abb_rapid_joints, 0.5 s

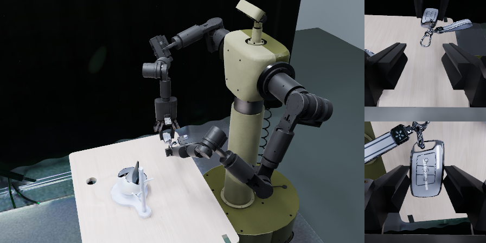R joints -15 101 26 -60 62 106 -19, 392 -52 180, 0 0 -100, 99 -13 0, 41. L joints -112 -85 112 -115 -61 94 38, 400 103 222, 2 -82 -58, -100 -3 1, 43. Camera 787 1239 1186, -28 -78 -56, -94 34 0
T_ROB_R: MoveAbsJ [-14.9,100.6,26.3,-60.4,61.7,106.2,-19.2], vmax, fine, tool0;
T_ROB_R: g_MoveTo 40.7;
T_ROB_L: MoveAbsJ [-111.7,-84.7,112.0,-115.3,-61.1,93.8,38.1], vmax, fine, tool0;
T_ROB_L: g_MoveTo 42.8;

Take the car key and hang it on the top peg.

T_ROB_R: MoveAbsJ [-11.6,100.4,26.8,-57.3,63.5,106.6,-33.2], vmax, fine, tool0;
T_ROB_R: g_MoveTo 31.1;
T_ROB_L: MoveAbsJ [-111.3,-89.8,117.8,-113.6,-54.2,90.9,36.1], vmax, fine, tool0;
T_ROB_L: g_MoveTo 40.4;
